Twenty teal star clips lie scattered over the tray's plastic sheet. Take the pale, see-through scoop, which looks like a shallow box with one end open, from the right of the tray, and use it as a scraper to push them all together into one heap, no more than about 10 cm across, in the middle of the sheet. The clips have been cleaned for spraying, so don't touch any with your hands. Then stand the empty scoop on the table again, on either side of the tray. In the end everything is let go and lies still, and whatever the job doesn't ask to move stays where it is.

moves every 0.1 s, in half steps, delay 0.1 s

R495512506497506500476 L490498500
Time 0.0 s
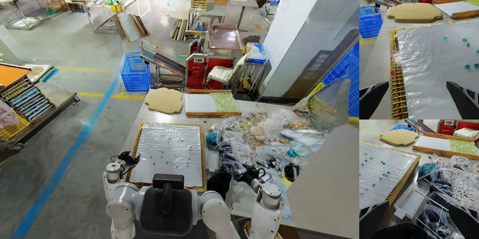C551 R596732341474557578595499532080e577723227 L420763379524558578595500470080e428753259

R488522511493510500476 L481494501
R472544523487518499487 L461488504
R468560534482526499500 L446484505
R452572543480528500500e522496513 L434482504
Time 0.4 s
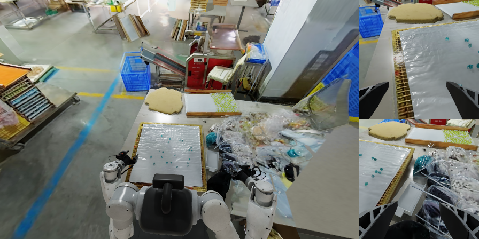C551 R593740344484564575598501520056e577725228 L415762379525558578595500469080e425753261

R448576551479530498500e562450514 L429482505
R439600545472530498500e582454537 L428480506
R429620545466534498500e586482573 L428480506
R421636541466534498500e579508598 L429478505
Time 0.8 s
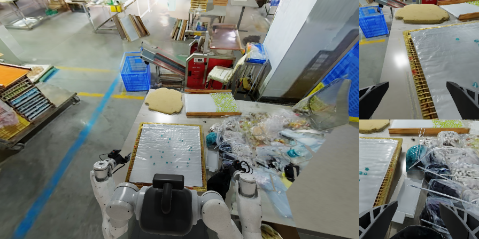C551 R587750353496570572600503502056e583723233 L402758379525558577595500470080e416751264

R414644538465534496500e579520621 L429480505
R417642526469528495500e572512616 L433480507
R429634512472524493500e563504607 L438482506
R453598500481512494500e545494576 L454486504
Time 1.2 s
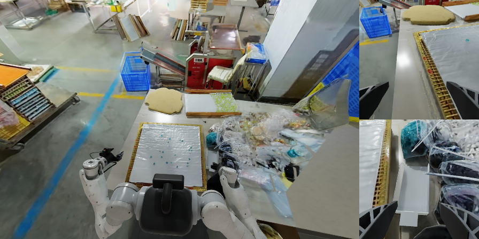C551 R577767359505577564599504487056e592725244 L390755380525558577595500470080e409749267

R479544505495500496500 L467490502
R498512507 L484494502
R498504501 L494494502
hold
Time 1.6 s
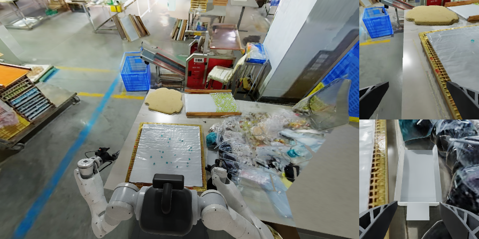C551 R570781359510582556598501481056e597724253 L383754381524558578595500470080e405747269

hold
R501518504
R503536508
R505556506
R504566505
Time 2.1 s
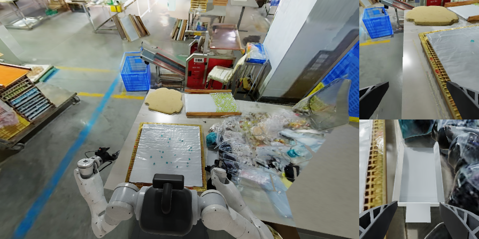C551 R570786360510582557598501481056e597725254 L383753381524558578595500470080e404747269

R501560502
R501548502
R501532502
R501522502
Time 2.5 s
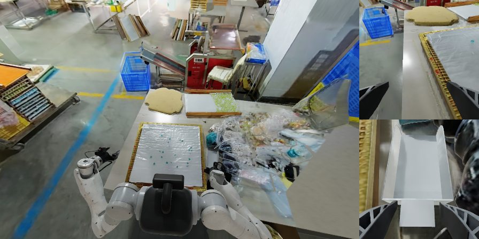C551 R571797360510582557598500482056e596727255 L383753381524558578595500470080e404747269

R500510500500500500460
R500504500499500498460
R499502498500500500460
R499502498500500500460
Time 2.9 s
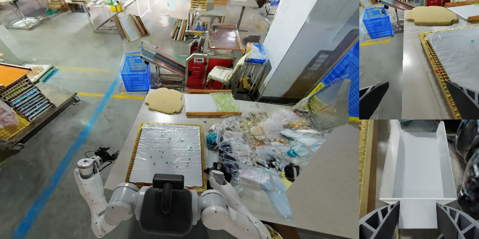C551 R571799361511582557598500482042e596728256 L383753381524558578595500470080e404747269

R499502498500502500460
R502502499500502500460
hold
hold
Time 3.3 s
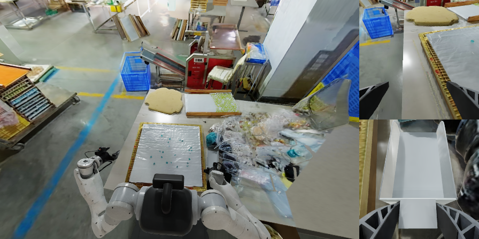C551 R571799361511582557598500481042e596728256 L383753381524558578595500470080e404747269

hold
hold
R500484497
R500468497
R496436498
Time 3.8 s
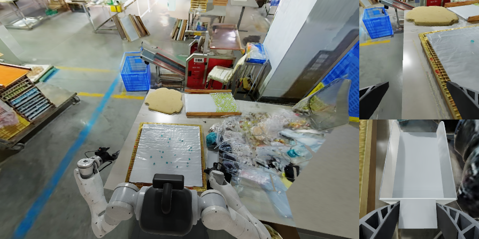C551 R571797360511582556598500480042e596728255 L383753381524558578595500470080e404747269

R496418495
R475408493
R453410487
R425434493501468502490
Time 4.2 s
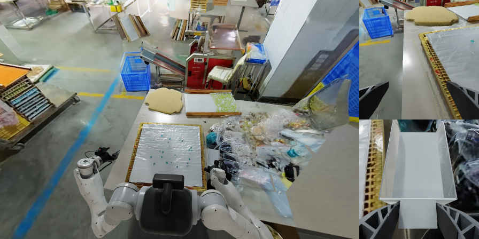C551 R568783358512583555598499480042e597724254 L383753381524558578595500470080e404747269

R413458499502442503490e547432520
R426482487500432500490e559402524
R437490482500428497490
R433502472498428497490
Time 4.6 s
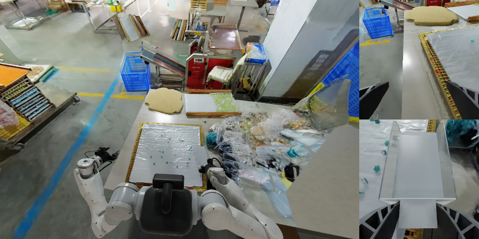C551 R552774357486581557598503520042e604714258 L383753381524558578595500470080e404747269

R424506471496428498490
R417502474497426500490e538404596
R416498477499426498490e529376635
R416502473498422497490
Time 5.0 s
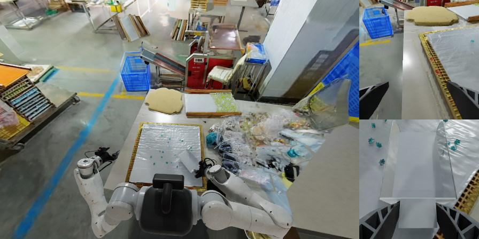C551 R535774353459581543576504565042e610697271 L383753381524558578595500470080e404747269

R407510461494420495490
R408508466496422495490e446386683
R405504468498422497490e425412671
R430506472497438492490
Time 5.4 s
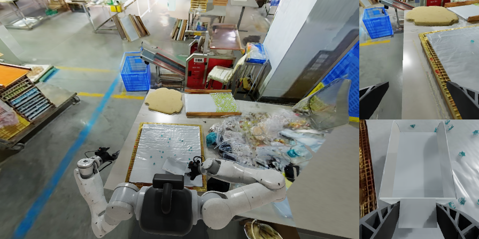C551 R516773347443581514532506595042e606676302 L383753381524558578595500470080e404747269

R446504480498456497490
R472504486497476500490
R491502494499492498490
R496500498
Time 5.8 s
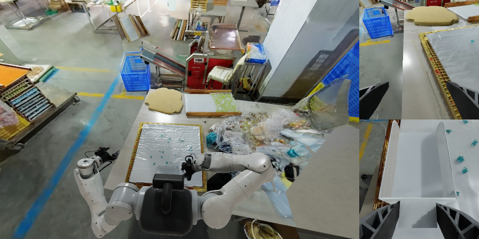C551 R508774344443582498507507599042e597670317 L383753381524558578595500470080e404747269

R497498500
R496498498
R496498498
R496498498
hold
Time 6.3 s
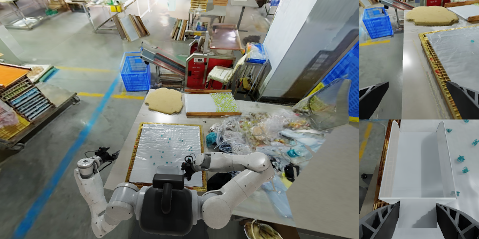C551 R508774344443582498507507600042e597670318 L383753381524558578595500470080e404747269

hold
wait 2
R500516503
R500534503
R502538513
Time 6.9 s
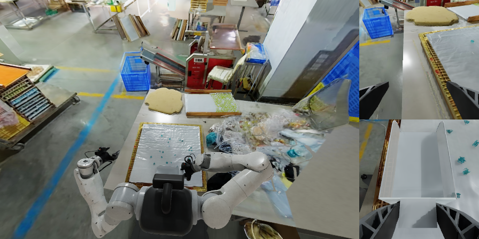C551 R507776344442582498507507600042e596670319 L383753381524558578595500470080e404747269

R504532522
R505518548
R506510562
R506504572
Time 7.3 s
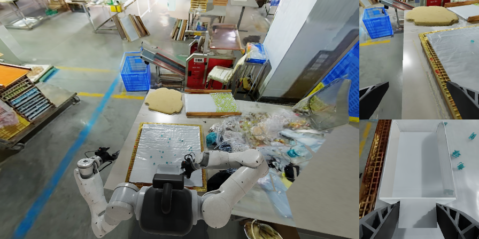C551 R507780351442582498507507600042e593673324 L383753381524558578595500470080e404747269

R508504571
R508504571
R506504572
R506504572
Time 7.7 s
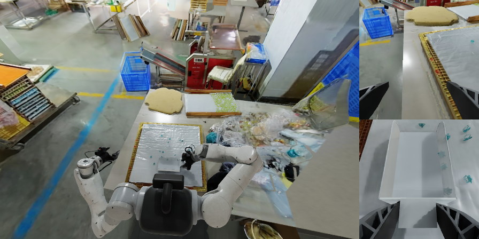C551 R508780363442582498507507600042e589673328 L383753381524558578595500470080e404747269

R506504572
R506502555
R503500538e474492519
R502486513e485478506
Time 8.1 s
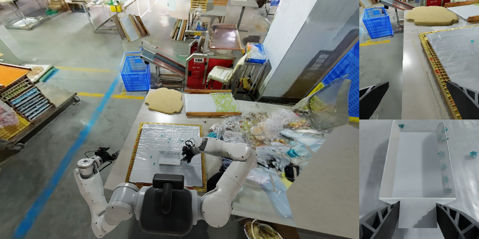C551 R509780377443582498507507600042e584675333 L383753381524558578595500470080e404747269

R503472500
R521464487502494499490
R543466478502492499490
R578480465503486500490
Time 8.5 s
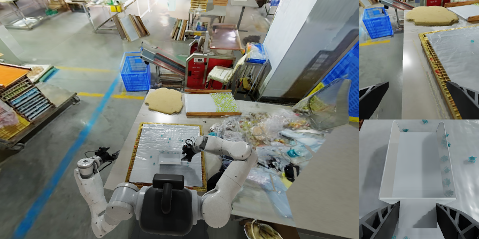C551 R511776376443582496503508600042e584670332 L383753381524558578595500470080e404747269

R599490452503480500490
R613498447502480499490
R608496448503480500490
R610496447501480502490
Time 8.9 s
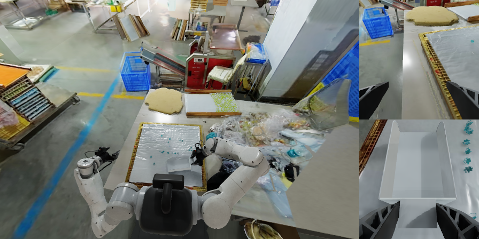C551 R530774365445582487487506599042e593668322 L383753381524558578595500470080e404747269

R607496447501480502490e554516428
R584514463503486500490e539524449
R561534475503494500490
R529538496
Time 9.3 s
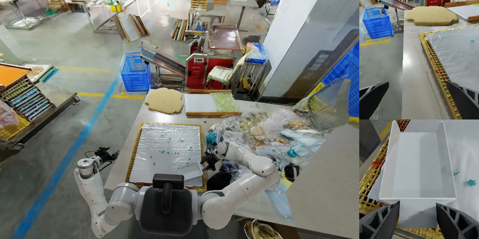C551 R547775356446582481473505596042e601670312 L383753381524558578595500470080e404747269

R506534518
R489518543497500500490
R486510552
R483506562
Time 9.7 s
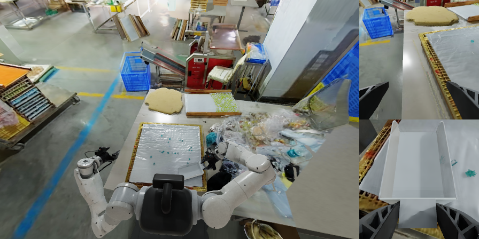C551 R549780361446582480473505596042e598673317 L383753381524558578595500470080e404747269

R485508561
R483508562
R482508560
R482506560
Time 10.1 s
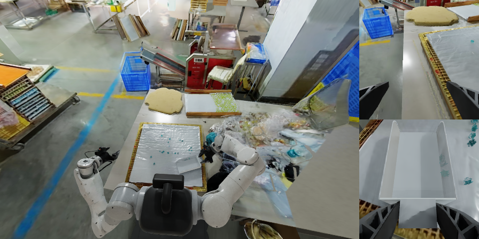C551 R545780374446582480473505596042e590676327 L383753381524558578595500470080e404747269

R483506562
R482506563
R482508563
R485504548e452518535
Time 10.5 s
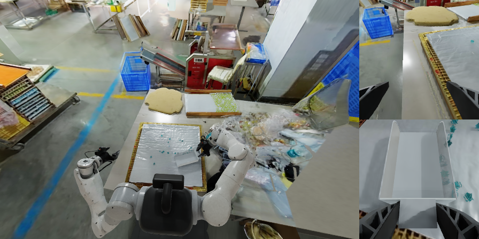C551 R542780387446582480473506596042e582680335 L383753381524558578595500470080e404747269

R489502533e462508526
R498488511
R502474499
R508468494502512499490
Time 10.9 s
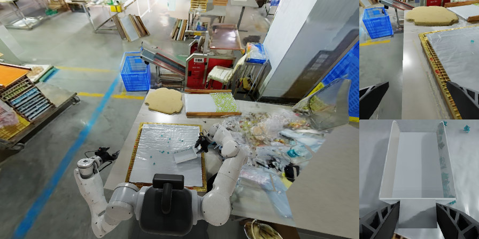C551 R539779392446582479472506596042e577681339 L383753381524558578595500470080e404747269

R512468496504526499490
R514480492506548501490
R515490489506562501490e560446439
R517492483506568501490e561456431
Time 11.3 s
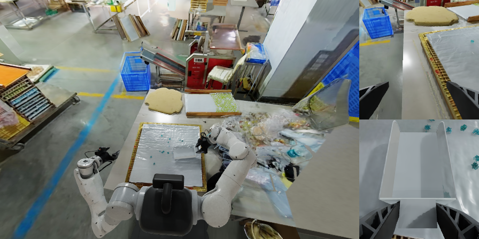C551 R539775391444582496497503600042e584674332 L383753381524558578595500470080e404747269

R514490485507566500490
R511488485506566501490
R510490483506568501490
R508490484504566499490
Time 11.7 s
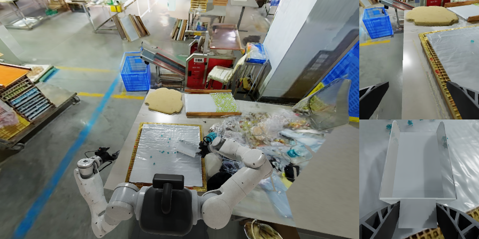C551 R542775389451583526545499589042e595668319 L383753381524558578595500470080e404747269

R509492481504564499490
R507492482504562499490e535530452
R503494480503562500490e526534468
R505500479502562499490
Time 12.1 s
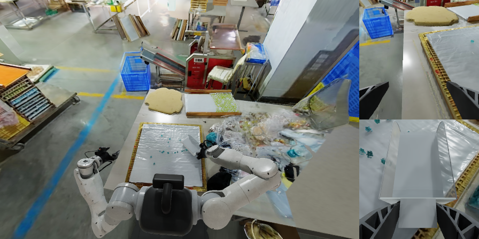C551 R544773387471582549581494558042e602670310 L383753381524558578595500470080e404747269

R504506475500560497490
R502504476499560496490
R500506473496562495490
R496506478498546497490
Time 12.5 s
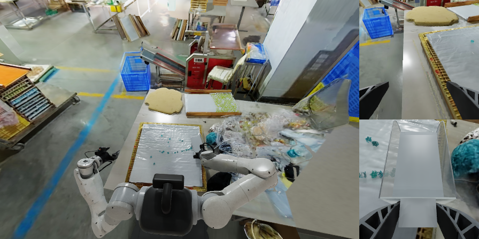C551 R547772384500581558599491513042e601674313 L383753381524558578595500470080e404747269

R494510482498530497490
R499506491498514497490
R495504496
hold
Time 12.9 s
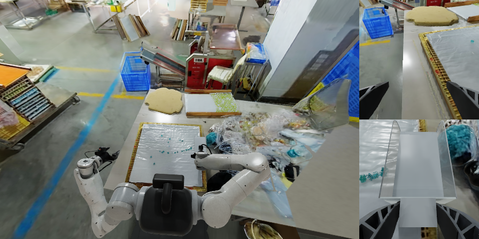C551 R546773381512582556599489494042e597675320 L383753381524558578595500470080e404747269

hold
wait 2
R503520500
R502538499
R488538497
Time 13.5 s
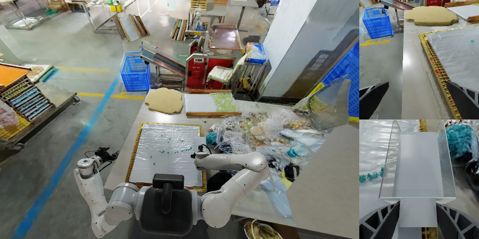C551 R546775382512581557599489494042e596675321 L383753381524558578595500470080e404747269

R473530497
R448516501e446492555
R431508501e430486564
R421498508
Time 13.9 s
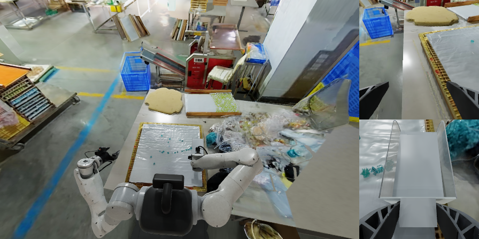C551 R540780381513582556599490492042e589677329 L383753381524558578595500470080e404747269

R420498509
R421504503
R420504502e418494547
R420504502e413488544
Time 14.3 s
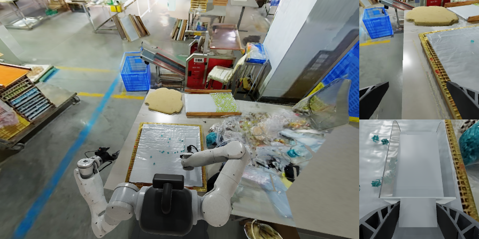C551 R525780382513582556599489492042e577677339 L383753381524558578595500470080e404747269

R421496508
R420496509
R421502503
R420502502501498502490e414494521
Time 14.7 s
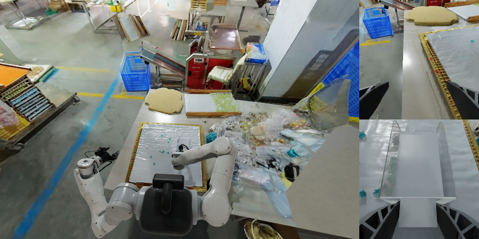C551 R510779384513582556599489493042e562676345 L383753381524558578595500470080e404747269

R421502501e410486516
R439494508
R458494506
R484486502
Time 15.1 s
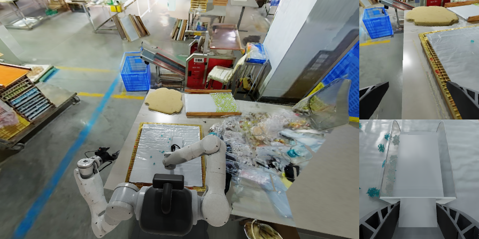C551 R496780384512582556599490494042e549675348 L383753381524558578595500470080e404747269

R502476499e491466494
R510468517500490497490e506452488
R512462541502476496490
R519474570502460496490
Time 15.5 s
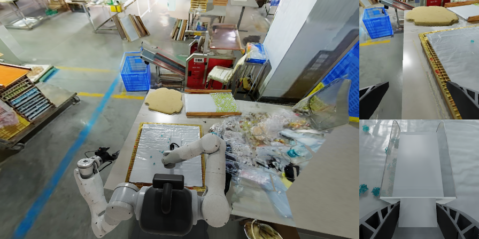C551 R495776385509582556599489500042e548671347 L383753381524558578595500470080e404747269

R529486590504448495490
R538490599505446494490
R536490597505444494490
R536490597506446495490
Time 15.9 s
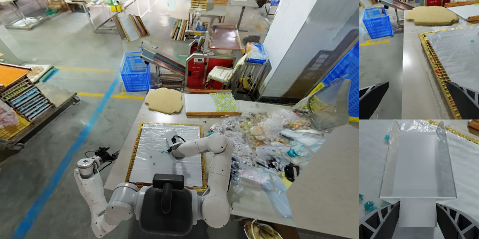C551 R498774401488582556591486540042e556666344 L383753381524558578595500470080e404747269

R535490596505448496490
R534492591505450496490
R534494587506454495490
R532500581505454494490
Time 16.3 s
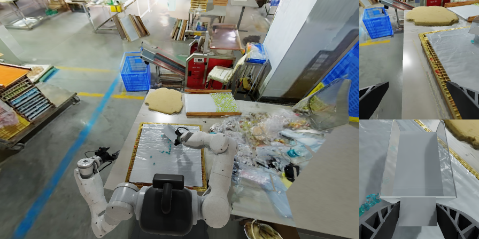C551 R502772419468580550567482572042e559666344 L383753381524558578595500470080e404747269

R525500578505452496490
R519520560505464496490
R518544541502476496490
R500546500500488497490
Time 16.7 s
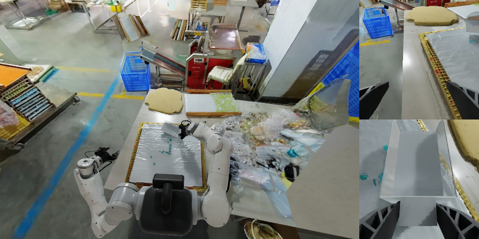C551 R507773433456580541542478588042e556673346 L383753381524558578595500470080e404747269

R495532479
R481514450
R480500443
R476496436
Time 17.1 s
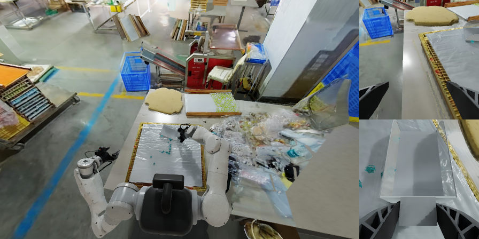C551 R504779429455580540540477589042e555676347 L383753381524558578595500470080e404747269

R476494436
R477496435
R476496436
R479496451
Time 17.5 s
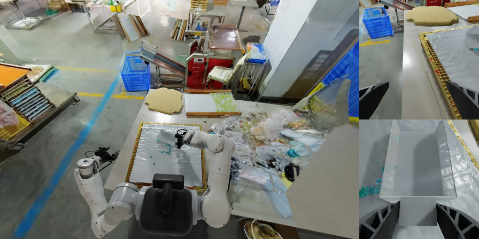C551 R499779414456580540539477589042e557669345 L383753381524558578595500470080e404747269

R485496466
R497482490
R502468503
R484462509498500504490
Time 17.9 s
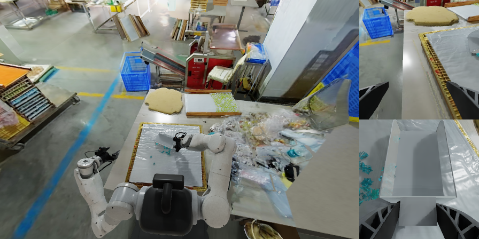C551 R496778408455580540539477589042e557666344 L383753381524558578595500470080e404747269

R461468504496500508490
R424484504495500514490
R395498502492500516490
R382512495490498517490
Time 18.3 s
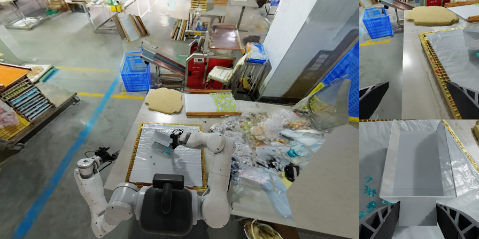C551 R485772410450578538541483590042e554666345 L383753381524558578595500470080e404747269

R381516493490496517490
R382516492490496517490
R381514493490496517490
R407532491491496514490
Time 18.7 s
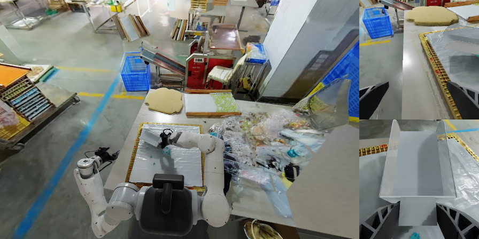C551 R461774410440573532541494591042e544675348 L383753381524558578595500470080e404747269

R432548492493498510490
R479546488496500505490
R509530481e490498500
R545514480e509470499
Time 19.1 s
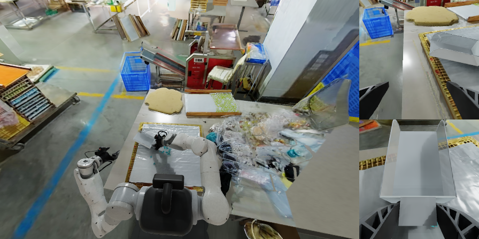C551 R451781408434570529541500591042e538683349 L383753381524558578595500470080e404747269

R558500478
R565494480
R570496481
R569496479
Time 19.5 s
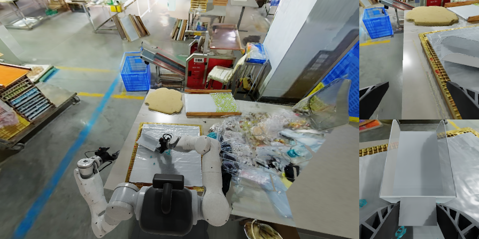C551 R461782403434570528540500592042e542678349 L383753381524558578595500470080e404747269

R569496479e533466491
R569496479e530468490
R566496479
R552496487
